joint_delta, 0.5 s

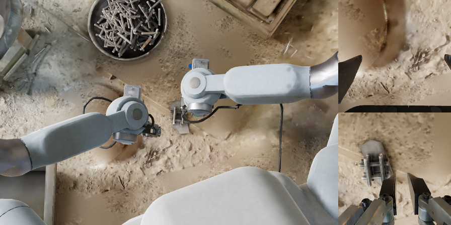R joints -18 51 -60 98 138 2 69, 313 -125 98, -1 -1 -100, -42 -91 1, 16. L joints 1 -61 82 -97 -129 27 -57, 306 61 106, 0 0 -100, -42 -91 0, 100. Camera 106 32 1438, 17 -6 -98, -34 -94 0

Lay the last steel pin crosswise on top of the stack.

R486365526545494422451581 L500500500500500500500501
